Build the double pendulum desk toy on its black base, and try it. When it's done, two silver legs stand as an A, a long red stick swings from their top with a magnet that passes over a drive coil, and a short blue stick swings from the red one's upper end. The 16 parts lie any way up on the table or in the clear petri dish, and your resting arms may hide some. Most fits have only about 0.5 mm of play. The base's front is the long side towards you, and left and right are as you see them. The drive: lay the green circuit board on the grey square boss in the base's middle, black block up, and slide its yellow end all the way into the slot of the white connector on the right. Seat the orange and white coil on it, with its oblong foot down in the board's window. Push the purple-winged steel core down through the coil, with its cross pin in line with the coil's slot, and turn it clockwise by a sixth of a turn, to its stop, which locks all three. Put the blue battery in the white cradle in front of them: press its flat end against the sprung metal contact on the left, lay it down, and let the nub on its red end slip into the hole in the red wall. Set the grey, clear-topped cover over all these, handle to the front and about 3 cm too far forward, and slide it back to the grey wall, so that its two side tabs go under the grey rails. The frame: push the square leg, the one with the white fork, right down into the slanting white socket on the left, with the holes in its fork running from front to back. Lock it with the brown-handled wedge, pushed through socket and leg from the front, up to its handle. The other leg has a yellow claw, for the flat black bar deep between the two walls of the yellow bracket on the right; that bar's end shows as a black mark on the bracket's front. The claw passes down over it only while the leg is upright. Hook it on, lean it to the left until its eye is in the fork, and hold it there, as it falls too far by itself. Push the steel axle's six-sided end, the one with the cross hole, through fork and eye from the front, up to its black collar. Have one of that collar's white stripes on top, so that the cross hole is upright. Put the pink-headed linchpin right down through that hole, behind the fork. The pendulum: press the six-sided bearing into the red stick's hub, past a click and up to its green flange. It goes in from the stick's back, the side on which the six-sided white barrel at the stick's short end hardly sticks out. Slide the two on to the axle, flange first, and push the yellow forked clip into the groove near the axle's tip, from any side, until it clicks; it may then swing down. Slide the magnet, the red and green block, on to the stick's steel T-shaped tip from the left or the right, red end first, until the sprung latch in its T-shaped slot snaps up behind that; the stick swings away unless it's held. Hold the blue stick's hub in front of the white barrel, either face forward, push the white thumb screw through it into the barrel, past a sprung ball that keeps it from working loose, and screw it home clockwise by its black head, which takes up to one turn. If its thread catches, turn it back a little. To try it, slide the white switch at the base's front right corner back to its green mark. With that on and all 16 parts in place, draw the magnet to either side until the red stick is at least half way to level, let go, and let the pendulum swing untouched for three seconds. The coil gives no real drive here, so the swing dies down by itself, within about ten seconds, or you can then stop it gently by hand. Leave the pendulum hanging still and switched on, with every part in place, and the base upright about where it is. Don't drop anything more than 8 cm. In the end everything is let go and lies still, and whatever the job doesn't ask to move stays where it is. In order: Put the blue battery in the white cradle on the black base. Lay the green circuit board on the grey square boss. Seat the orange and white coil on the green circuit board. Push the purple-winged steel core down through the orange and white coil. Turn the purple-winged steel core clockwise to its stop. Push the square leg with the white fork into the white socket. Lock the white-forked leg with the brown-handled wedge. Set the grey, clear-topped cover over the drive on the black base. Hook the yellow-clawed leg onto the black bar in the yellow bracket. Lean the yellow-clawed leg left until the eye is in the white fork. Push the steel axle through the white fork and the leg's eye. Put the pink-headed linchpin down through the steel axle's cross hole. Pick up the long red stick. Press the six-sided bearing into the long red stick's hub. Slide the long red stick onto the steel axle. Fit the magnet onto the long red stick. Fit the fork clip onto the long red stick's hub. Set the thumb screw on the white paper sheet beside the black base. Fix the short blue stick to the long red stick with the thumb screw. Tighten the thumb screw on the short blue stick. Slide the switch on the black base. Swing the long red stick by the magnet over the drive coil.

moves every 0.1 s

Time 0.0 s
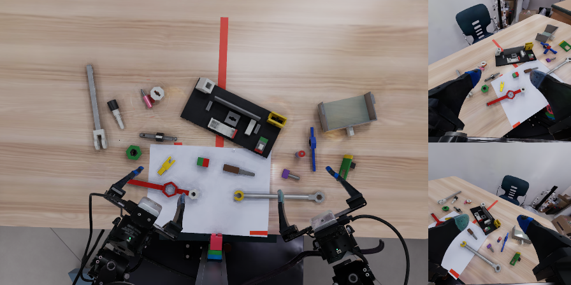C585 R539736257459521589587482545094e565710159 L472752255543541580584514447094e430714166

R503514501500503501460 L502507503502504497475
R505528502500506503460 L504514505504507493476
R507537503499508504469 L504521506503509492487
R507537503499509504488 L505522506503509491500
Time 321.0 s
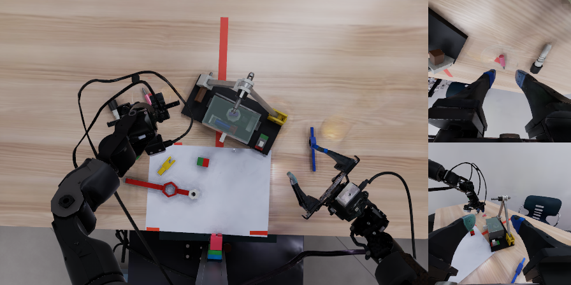C585 R540751267426485566567500574068e583715201 L456791300494593536405506469034e437716240

L503514505499501500488
L501512503
L498512503
L500511503
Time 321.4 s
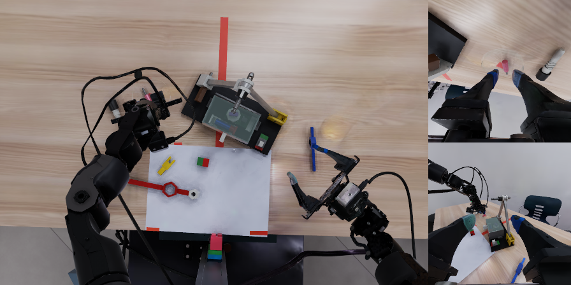C585 R540751267426485566567500574068e583715201 L457795302496594535405507469027e442718242

L499508502
L499507502
L499508502
L499508502
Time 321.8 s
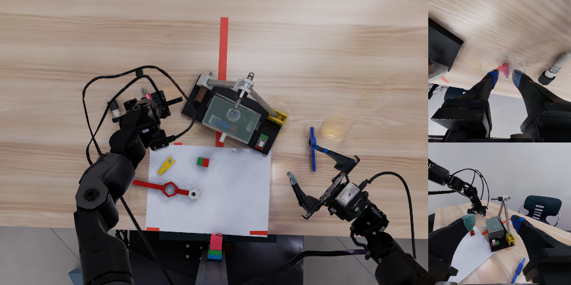C585 R540751267426485566567500574068e583715201 L457799303496594534405507469027e446719243

L499508502
L498505501500500501473
L499502500500500501473
L500501500500501501487
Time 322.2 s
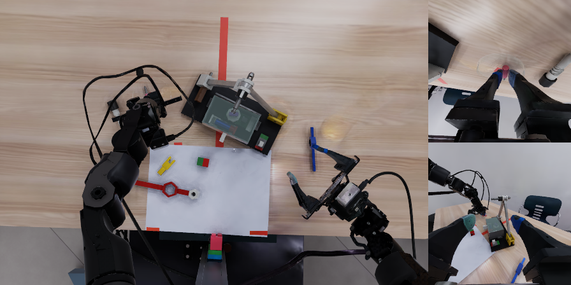C585 R540751267426485566567500574068e583715201 L457800303495594535405506469012e448720243

L501501500500501501489
L500501500500501500489
L501501500500501500489
hold
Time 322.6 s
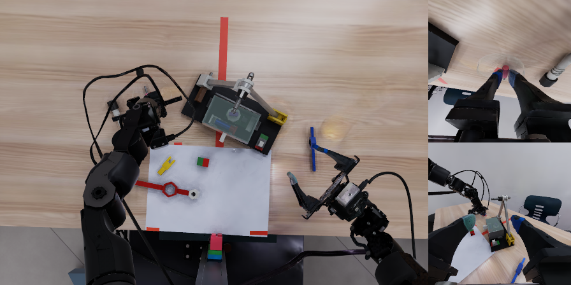C585 R540751267426485566567500574068e583715201 L457800303495594535405506469012e448720243

hold
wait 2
L499487497500499499490
L499473495500497497490
L495468492500493491490
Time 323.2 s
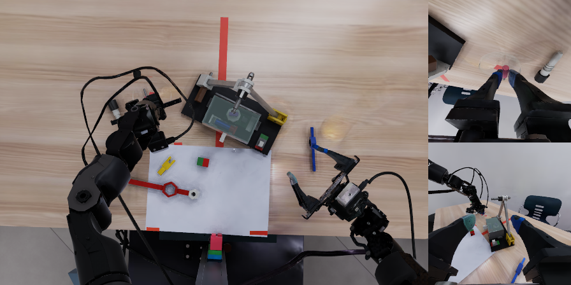C585 R540751267426485566567500574068e583715201 L457797301495594533406507468012e442719242

L495468490500490487490
L494470488500488486490
L495474485499488486490
L494476486500487487490
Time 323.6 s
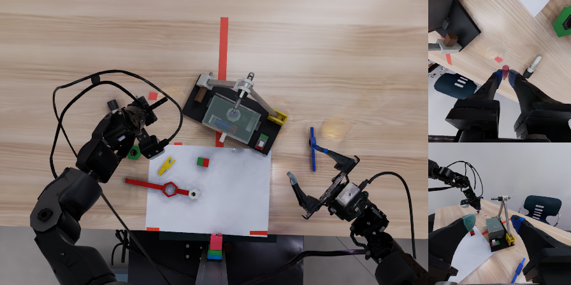C585 R540751267426485566567500574068e583715201 L455784295510594532417526451012e427714234

L494475489500487487490
L496476490500487487490
L497476493500487487490
L500479495500489489490
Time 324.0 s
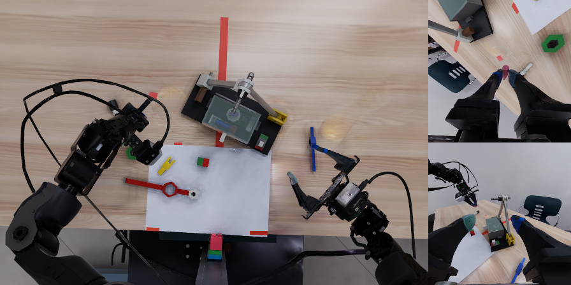C585 R540751267426485566567500574068e583715201 L455776290524591533435540435012e420710228

L504478498500488488490
L506478500500487488490
L505478501501487488490
L506478502501487488490
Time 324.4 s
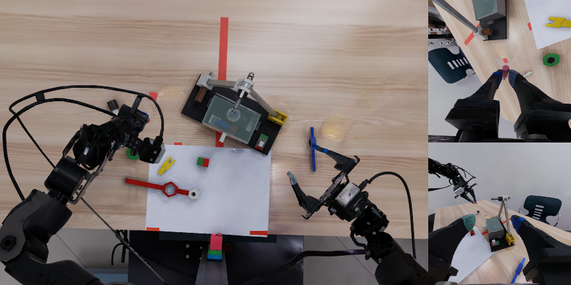C585 R540751267426485566567500574068e583715201 L459768289535586537457550425012e416708225

L507481500500487488490
L509482500500488487490
L509482501500488487490e493489496
L510481503500487488490e494488498
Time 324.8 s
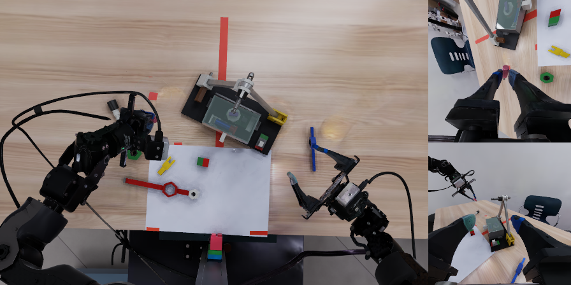C585 R540751267426485566567500574068e583715201 L464762288544579542483554417012e415707222

L509482503500487489490
L513481504500488487490
L511482503500487488490
L513483504499487488490
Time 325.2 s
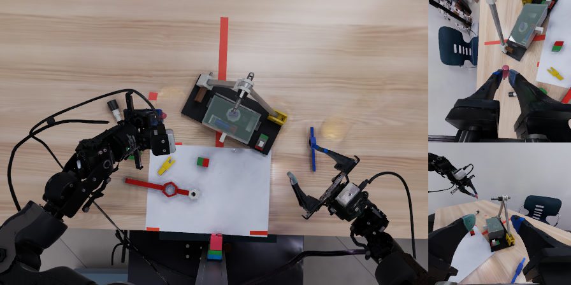C585 R540751267426485566567500574068e583715201 L469756289550572549506554416012e414706221

L514482504499488487490
L515483505500487487490e500500501
L519483505500488487490e502503502
L521485504499489487490
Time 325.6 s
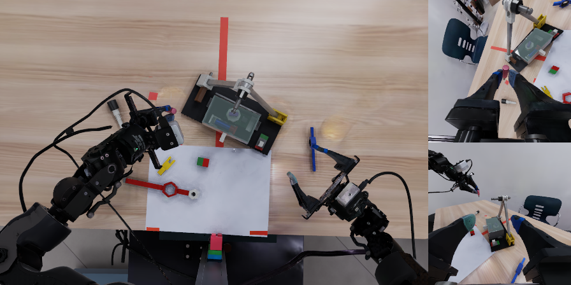C585 R540751267426485566567500574068e583715201 L476749291552562559535547419012e415708221

L522482507500488486490
L522485506500488486490
L523484507500488486490
L525485508499488486490
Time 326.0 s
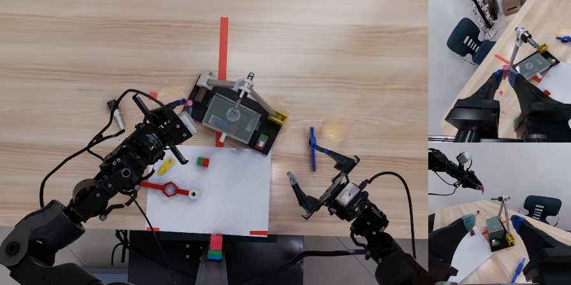C585 R540751267426485566567500574068e583715201 L485743294552552568558537427012e419713223

L527485511499488486490
L530487513499488486490
L532489515499488486490
L520493511499492492490
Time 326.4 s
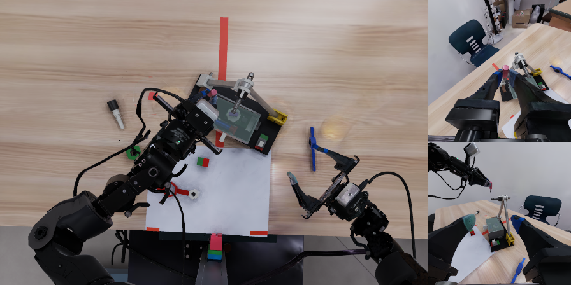C585 R540751267426485566567500574068e583715201 L498740298550543575574523437012e428721228

L519493511499493493490
L522491517500490490490
L523491513500493491490
L518494512500493493490
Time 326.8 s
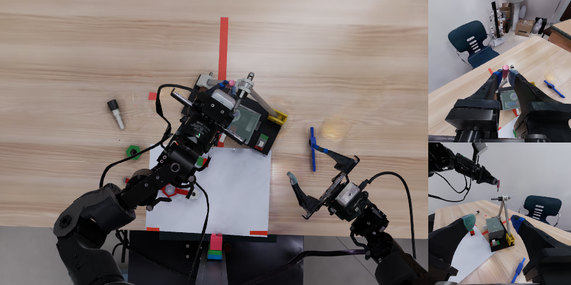C585 R540751267426485566567500574068e583715201 L506738303546539580583512446012e438725231

L516494513500492493490e525509505
L519494510500494493490
L513494510500494494490
L506498507500496497490
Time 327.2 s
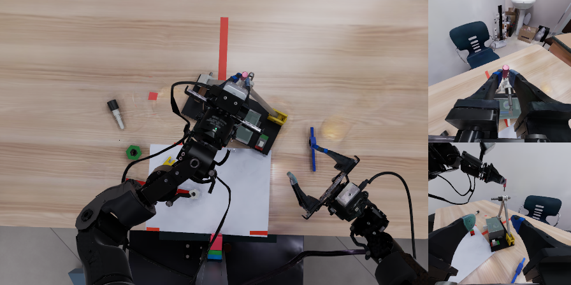C585 R540751267426485566567500574068e583715201 L512737306543536583588505452012e445728233

L504499506501497498490
L504501506501497498490
L505502505500498498490
L504502505500498498490e512506496
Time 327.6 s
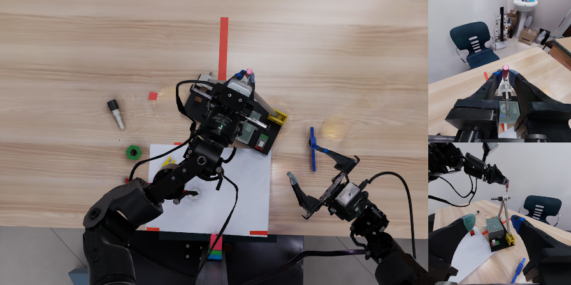C585 R540751267426485566567500574069e583715201 L514737308542535584589503455012e449729234

L504502505500497497490e512506495
L505503503499497497490
L503502503
L501500502
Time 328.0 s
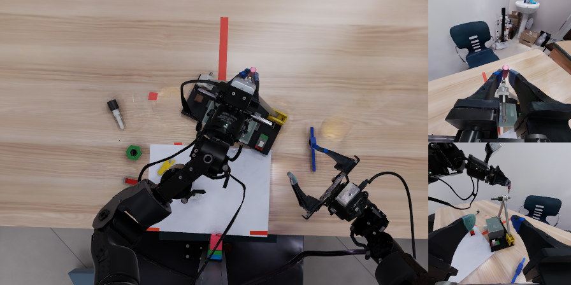C585 R540751267426485566567500574069e583715201 L516739309540534585590500457012e453730233

L499499502
L499498502
L499498502
L499498501
L499498501
L499498501
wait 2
L500503500
L500506499499501499490
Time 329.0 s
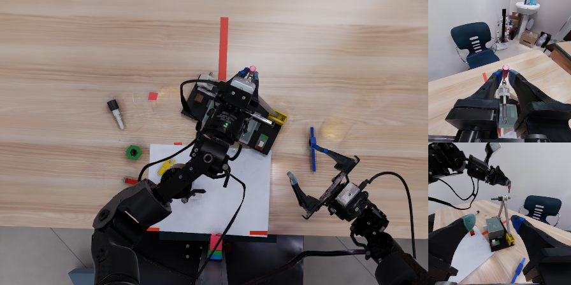C585 R540751267426485566567500574069e583715201 L516738309540533586591500458012e453730233

L501509498
L500510498497501500490
L500508499
L500504499
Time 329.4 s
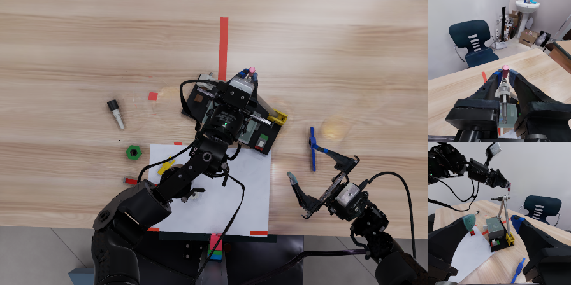C585 R540751267426485566567500574069e583715201 L516741309540534585590499457012e453731232

L500503499
L500502499
L500502499
L501502499
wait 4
L500502499499501501490
L501504498
L500502498
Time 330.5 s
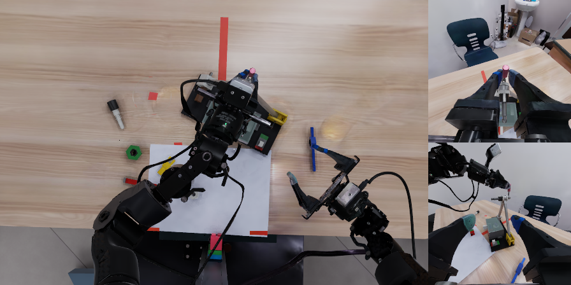C585 R540751267426485566567500574069e583715201 L516742309541536584590499457012e453731232

L499502499
hold
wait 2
L500501500501500502490
L500501500503499502490
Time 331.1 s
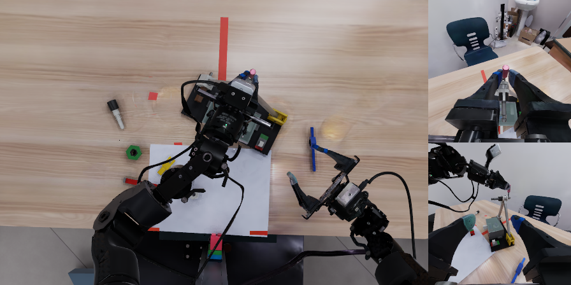C585 R540751267426485566567500574069e583715201 L516742308541536584590500456012e453731232

L501501500
L500503500
L501503500
L501502500
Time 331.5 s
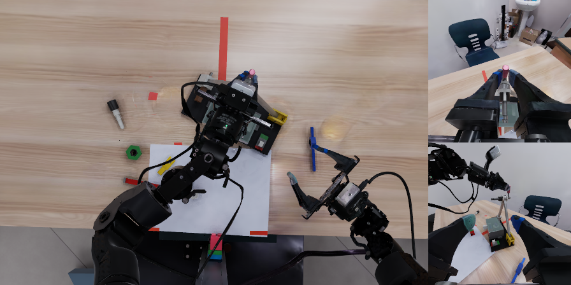C585 R540751267426485566567500574069e583715201 L516743309540535585590501457012e453731231

L502502499
L502502499
L501504500
L501505500
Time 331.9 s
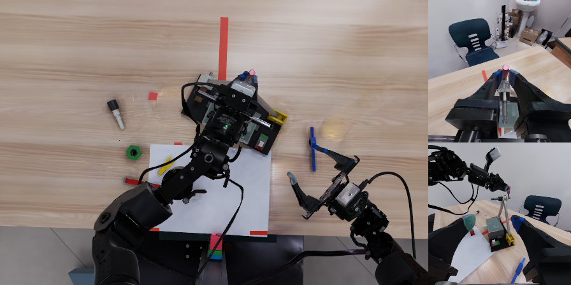C585 R540751267426485566567500574069e583715201 L516744309540535585590501457012e453732231

L501507500
L501508500
L501508500
L501508499
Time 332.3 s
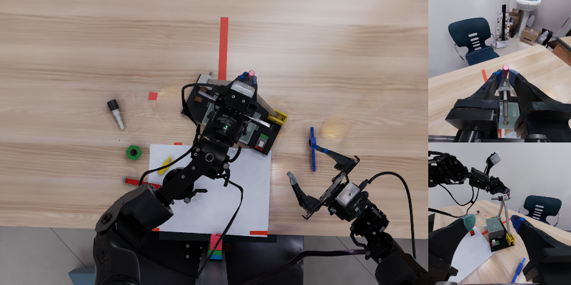C585 R540751267426485566567500574069e583715201 L516746309540535585590501457012e453732231

L501505499
L501502499
hold
hold
L501501500499501500514
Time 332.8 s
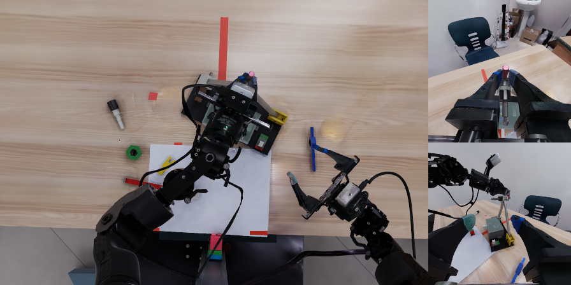C585 R540751267426485566567500574069e583715201 L516747309540534585590501457012e454732230

L501501500499501500509
L500500501500500500506
hold
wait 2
L494495489
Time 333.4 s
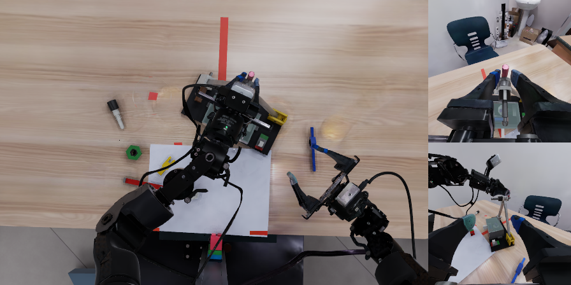C585 R540751267426485566567500574069e583715201 L516747308540535585590501457020e452732229

L489490478
L482498472500503501540
L480508471499507502540
L479513473498507502529
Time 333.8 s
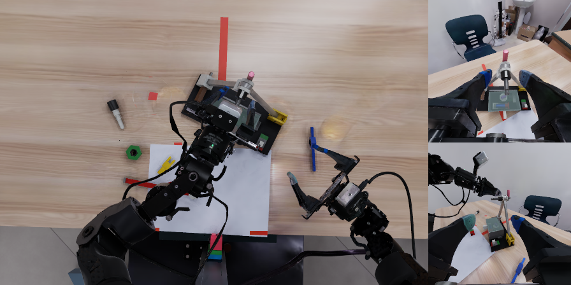C585 R540751267426485566567500574069e583715201 L511747299543536583588502453053e445733224

L479515476498507501510e474499477
L479517477497509501500e475496477
L476521478497509502500
L484512487499505502500
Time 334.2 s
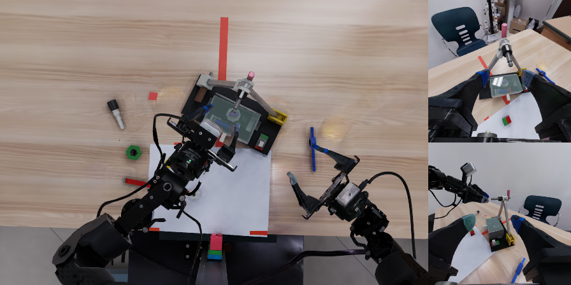C585 R540751267426485566567500574069e583715201 L502755289553540575581502442062e433731215

L484513485498505502500
L482515480498508501500
L474522478497509503500
L483515486498505502500
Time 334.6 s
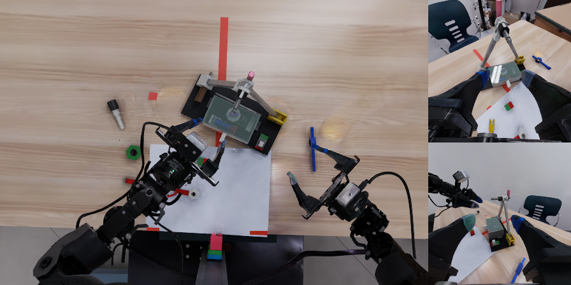C585 R540751267426485566567500574069e583715201 L496761281560543567574501433062e426727211

L483515487498505502500
L481517481498508501500
L473523478497508503500
L482516486498505503500
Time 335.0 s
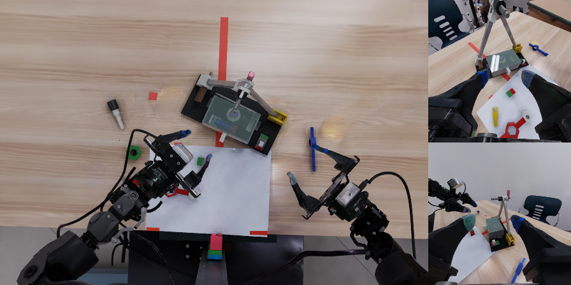C585 R540751267426485566567500574069e583715201 L489767275566546560567501426062e421722207

L484515486498506502500
L482518479497509501500
L474526475496509504500
L482517484497505503500
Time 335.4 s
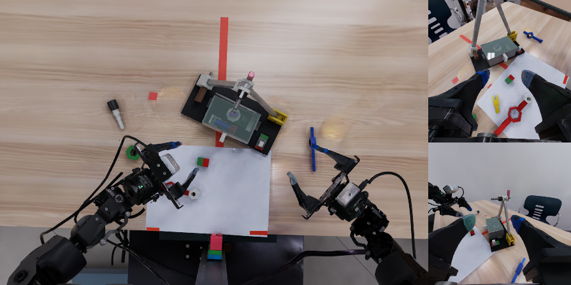C585 R540751267426485566567500574069e583715201 L483773268571548551559499419062e418719206

L483516484497505503500
L481518479498508502500
L474525475496509503500
L482517484497506503500
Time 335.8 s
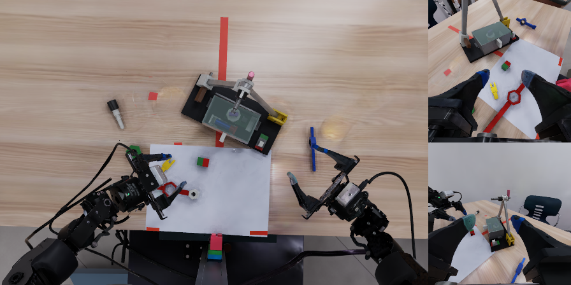C585 R540751267426485566567500574069e583715201 L477780260575551542550498413062e416717205

L482516485497506503500
L482516481498508501500
L478519481497507503500
L482514486498505503500
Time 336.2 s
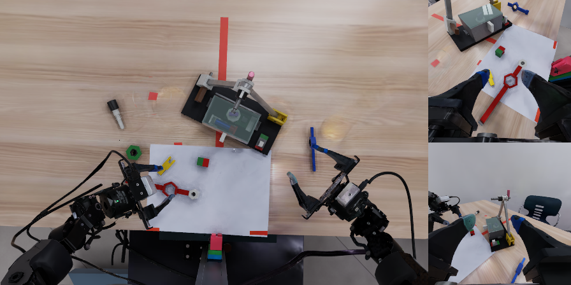C585 R540751267426485566567500574069e583715201 L471786253578554532541496409062e416717205

L489508493499503502500
L491506494499502501500
L491506493499503501500
L491507493499503501500
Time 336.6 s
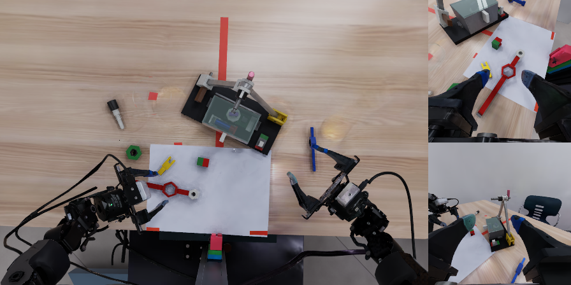C585 R540751267426485566567500574069e583715201 L468789250578555529538495407062e416717205

L493505495499503501500
L494504496
L496503496500502500500
L496504496e499498507
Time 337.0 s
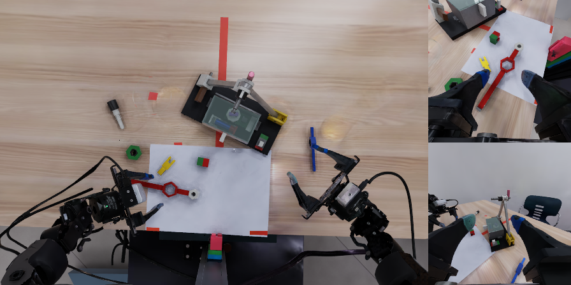C585 R540751267426485566567500574069e583715201 L465791248578556526535495406062e416717206

L496504496499502500500e500498508
L496503497
L496501500
hold
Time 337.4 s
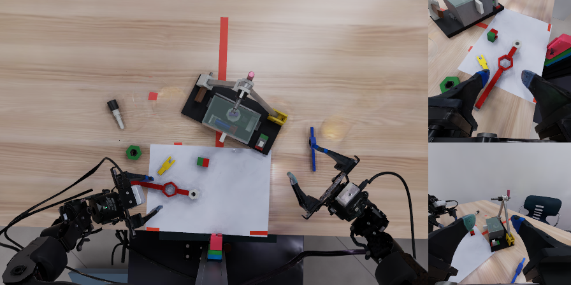C585 R540751267426485566567500574069e583715201 L465792247579556524533494406062e416716208

hold
hold
L506504502500501500481
L511508504500501500481
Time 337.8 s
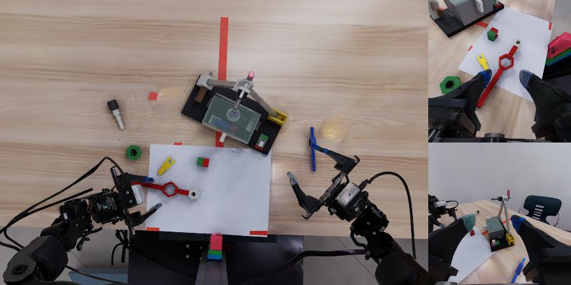C585 R540751267426485566567500574069e583715201 L465793247579556524533495406050e417717208

L513507503500500499489
L510507502
L507507502
L509505502
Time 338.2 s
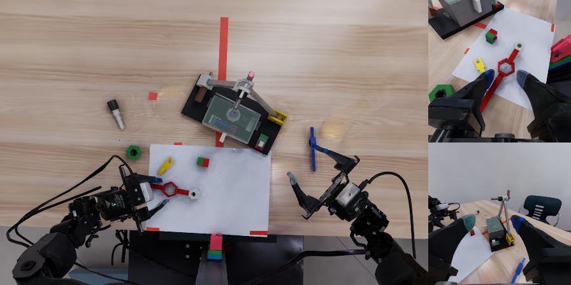C585 R540751267426485566567500574069e583715201 L469795248580556524533494406044e419720209

L506504501
L505504502
L506504503
L508504503
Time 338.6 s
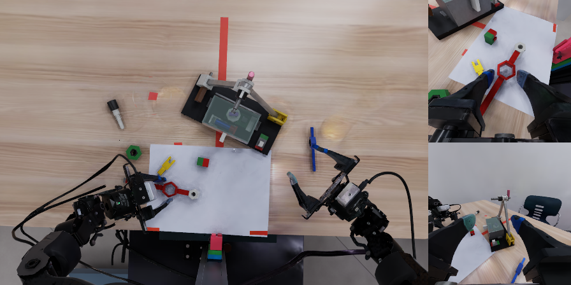C585 R540751267426485566567500574069e583715201 L471797249580556524533493406044e421722210

L507504502
L504503501500500500460
L501501501500500500460
L500501501500500500466
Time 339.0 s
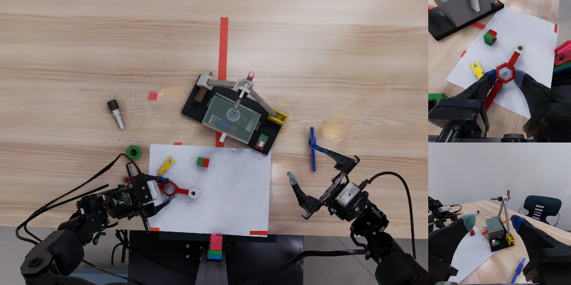C585 R540751267426485566567500574069e583715201 L472797249580555524533493406034e422723210

L501501500500500500466
L501501500500500500466
Le499498504
Le499498504
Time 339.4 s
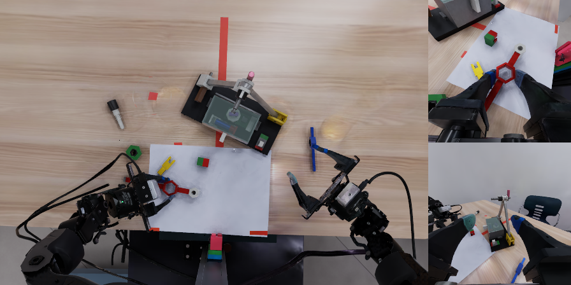C585 R540751267426485566567500574069e583715201 L473797250580555524533493406034e422723211

hold
hold
hold
R498501500494501501479 L500488501503501501490
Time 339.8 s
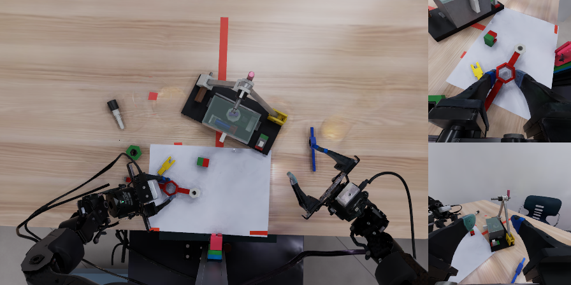C585 R540751267427486567567502574064e584714200 L473797249580556524532494406034e421722211

R495502499489502502479 L501475501505502501490
R491502497485501504488 L506472504510505501490
R489502497482501505500 L511477507515506501490
R488501497482502505500 L513481507516507502490
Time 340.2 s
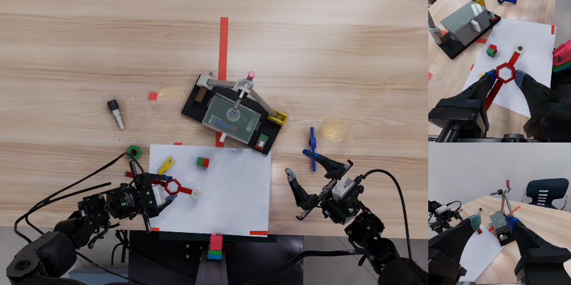C585 R537753267430499571569522569048e586711199 L475789251579556526525510404034e417717210

R488501496482502505500 L510484507516507502490
R488501496482502505500 L510484508517507502490
R488501497482502505500 L510484508517507502490
R488501497482502505500 L511483508517507502490
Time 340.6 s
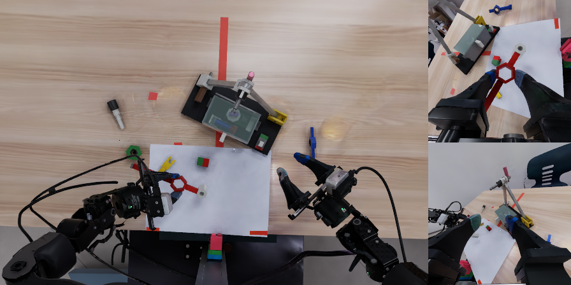C585 R533754266433514572570544556047e588706198 L479784253579553530513534407034e416716210

R488502497482502505500 L510484508517507502490
R488502496482502505500 L510484508517507502490
R488501497482501505500 L510484507516507502490
R489501497482501504500 L510484507516507502490
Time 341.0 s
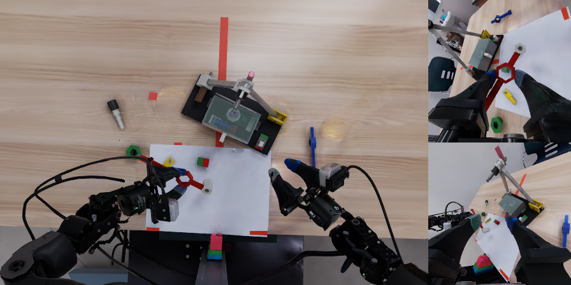C585 R529757264434530568568563538047e589705197 L482779256580550534501556417034e416715210

R489500499483502504500 L510484507517507502490
R489499499483502505500 L510484507517507502490
R489499500483503505500 L511484507516508502490
R493503497480505505500 L511484507516508503490
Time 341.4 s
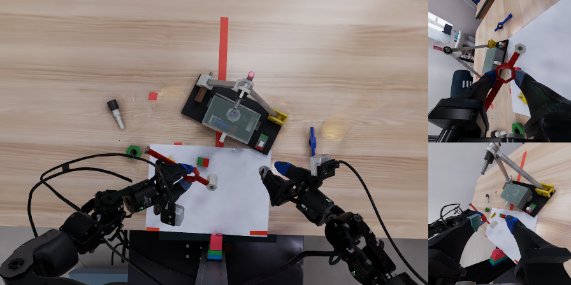C585 R524758263433544560565573519047e584712190 L486775259581546537488574433034e416714211

R494501498481506506500e464538472 L510484507516507502490
R491499500483505506500 L511484506516507502490
R490500499483504505500 L511485506516507502490
R489500500483503505500 L512483506516508501490
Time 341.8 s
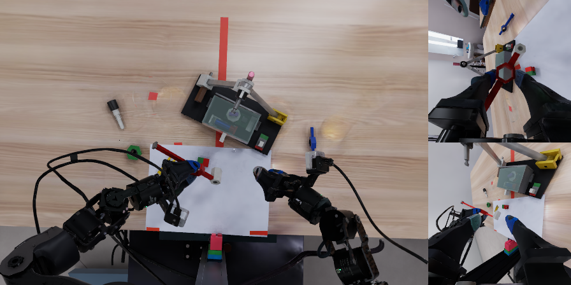C585 R521760261434555551561579495047e573723184 L489770261582543539479585451034e416714212

R488498504484503505500e480520510 L511484506517508502490
R484505508489502504500 L513484506517508502490
R482509512494501502500 L513485505514507501490
R487510507496501501500 L510488503509505499490
